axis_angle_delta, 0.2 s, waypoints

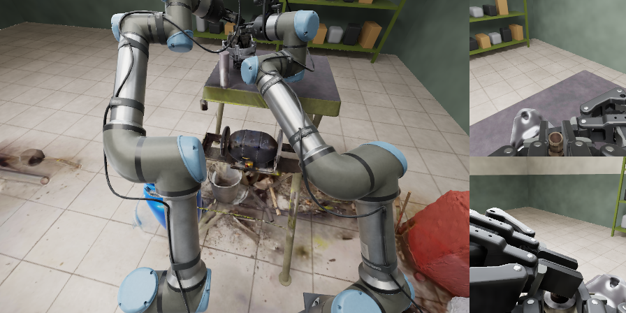R 805 98 1089, 70 68 -21, 70 -71 0, 31. L 806 97 1111, 66 -64 -39, -70 -72 0, 15. Camera -96 37 1331, 68 5 -73, 9 -100 2

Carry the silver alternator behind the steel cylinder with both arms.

right position: -0.1 0.1 -0.4; rotation: 0.64 -0.75 -0.16 0.2; gripper: 0.0
left position: 0.0 0.0 -0.4; gripper: 0.0
